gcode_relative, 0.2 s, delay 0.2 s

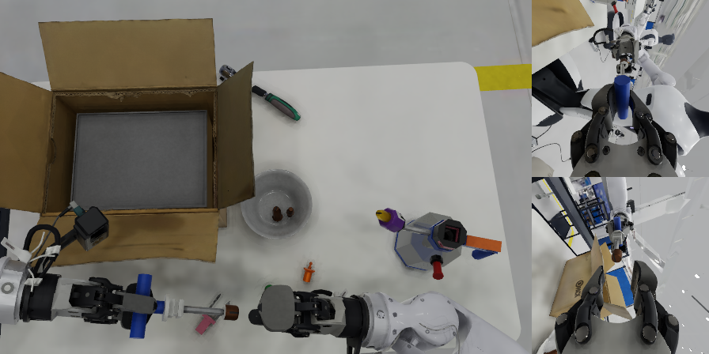R 285 25 282, 11 96 26, 22 -28 93, 42. L 304 170 318, -15 -95 -28, 14 -30 94, 19. Camera 302 16 970, 24 -2 -97, -6 -100 0

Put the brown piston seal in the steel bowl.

T1 G91 G1 X-0.2 Y8.5 Z1.5 A0.6 B0.0 C-0.4 S0.0
T2 G91 G1 X0.0 Y0.0 Z0.0 A0.0 B0.0 C0.0 S0.0
